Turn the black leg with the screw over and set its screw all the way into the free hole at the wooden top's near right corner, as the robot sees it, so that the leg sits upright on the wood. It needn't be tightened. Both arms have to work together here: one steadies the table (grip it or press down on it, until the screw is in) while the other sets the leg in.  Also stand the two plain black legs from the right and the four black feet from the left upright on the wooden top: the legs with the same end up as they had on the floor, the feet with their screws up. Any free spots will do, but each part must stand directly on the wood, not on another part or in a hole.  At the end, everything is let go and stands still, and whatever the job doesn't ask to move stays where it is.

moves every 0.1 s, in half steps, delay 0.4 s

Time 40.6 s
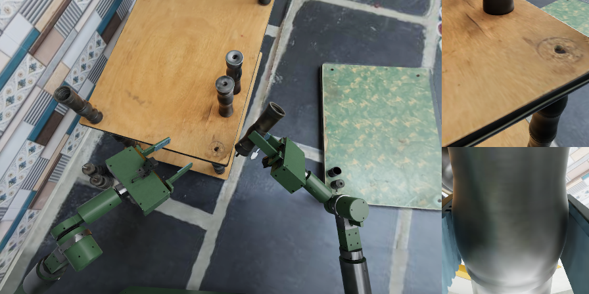C573 R514639303425469559470436429042e585673179 L467650293569534563567501426086e367672198 E500536

R502486492528504469490e508494508
R504490494519504477490e506496506
R502494498511502485490e502498502
R500498500504500494490e500498502
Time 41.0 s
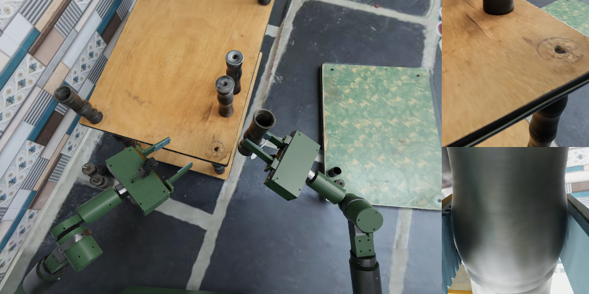C573 R512633299418481555449481416042e588671181 L467650293569534563567501426086e367672198 E500536

hold
hold
hold
hold
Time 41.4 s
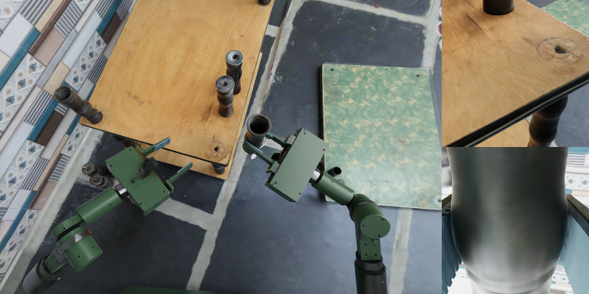C573 R512631297417487554446500416042e589671182 L467650293569534563567501426086e367672198 E500536

L508506508498500498460
L515512515498500498460
L517512517500500500460
L517512517500500500460
L513510513500500500462
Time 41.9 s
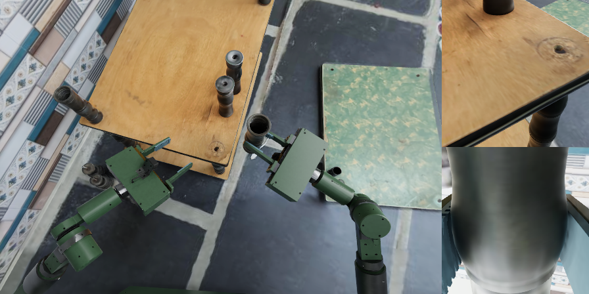C573 R512631297417487554446500416042e589670182 L467651293569535563567501426078e368672198 E500536

L513510511500500500480
L515510513
L513510513
L513508511
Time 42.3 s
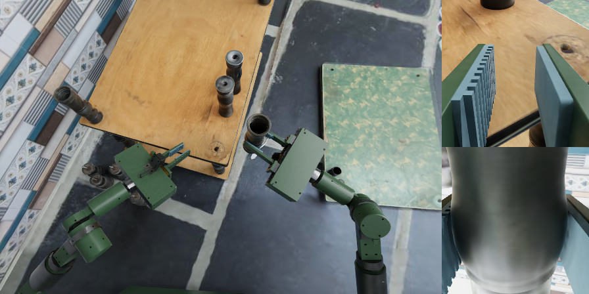C573 R512631297417487554446500416042e589670182 L471654296569535563567500426010e370671199 E500536

L510508509
L508508510
L508506508
L504506504
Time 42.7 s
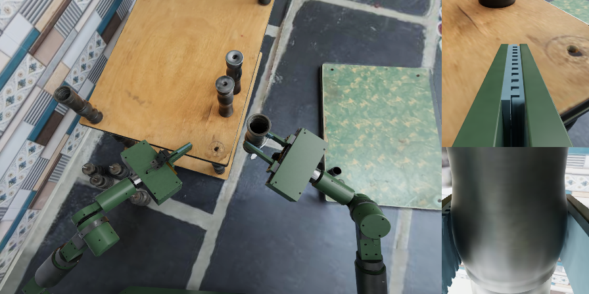C573 R512631297417487554446500416042e589670182 L473656299569535563567499426000e372671200 E500536

L502510500
L500512500
L500510500
L500508500
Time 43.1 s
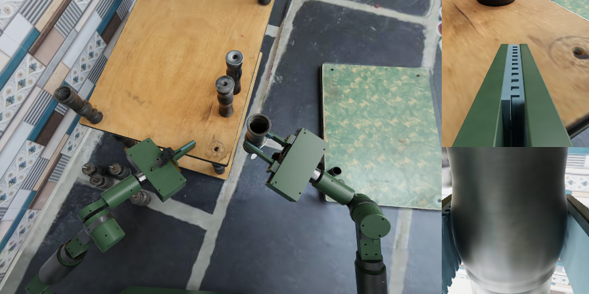C573 R512631297417487554446500416042e589670182 L475658301569535563567499426000e374670201 E500536

L500506500
L500506500
L500508500
L500508500
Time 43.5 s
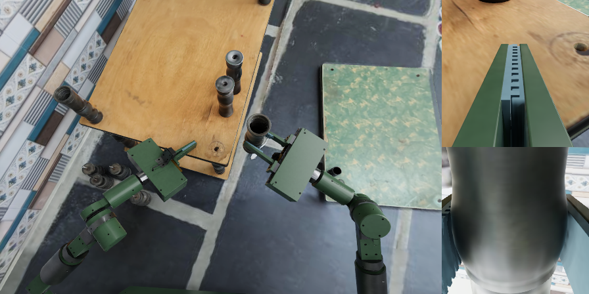C573 R512631298417487554446500416042e589670182 L475659301570535563567499426000e374671200 E500536

L500508500
L500508500
L500508500
L498510500
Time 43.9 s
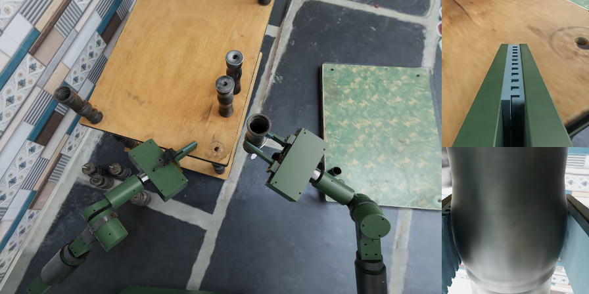C573 R512631298417487554446500416042e589670182 L476660301570534563567499426000e374671200 E500536

L498512500
L498510500
L498510500
L498508500
